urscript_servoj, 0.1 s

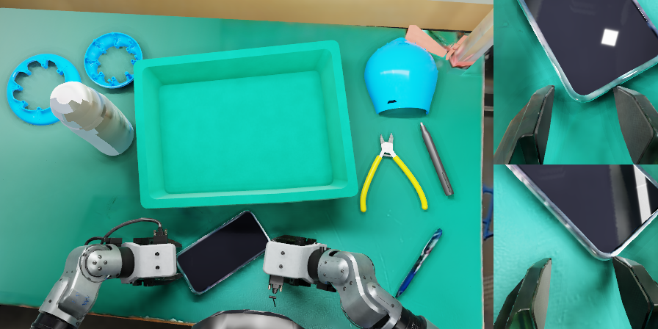R joints -19 -33 40 -34 -10 48 49, 164 -10 12, 10 65 -75, 99 -13 3, 45. L joints 10 67 -6 -19 -12 5 -59, 147 162 12, 5 -63 -78, -100 -9 1, 45. Camera 156 2 865, 20 5 -98, 5 -100 -4
servoj([-0.3307, -0.5707, 0.7044, -0.5942, -0.1703, 0.8344, 0.8512]) # right
rq_move(116) # right
servoj([0.1761, 1.1749, -0.1107, -0.3292, -0.2017, 0.0901, -1.0221]) # left
rq_move(114) # left

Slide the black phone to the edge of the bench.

servoj([-0.3320, -0.5759, 0.7021, -0.5889, -0.1585, 0.8222, 0.8817]) # right
servoj([0.2079, 1.1806, -0.0892, -0.3244, -0.2047, 0.0587, -1.0168]) # left
